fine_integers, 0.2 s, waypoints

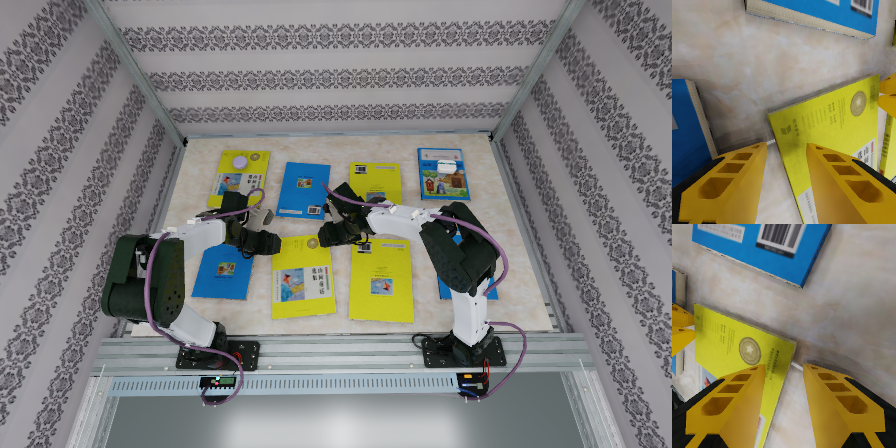R 310 27 21, 11 47 -87, 34 -85 -42, 37. L 288 197 21, 17 -45 -88, -19 -89 42, 38. Camera -102 2 848, 49 1 -87, -1 -100 -1
31002,2701,2088,-26259,-4174,-2638,3743,28757,19694,2099,26626,-1969,2881,3754

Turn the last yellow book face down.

29987,3151,1001,-26585,-4125,-2133,3730,27493,19399,830,26693,-1722,2245,3734
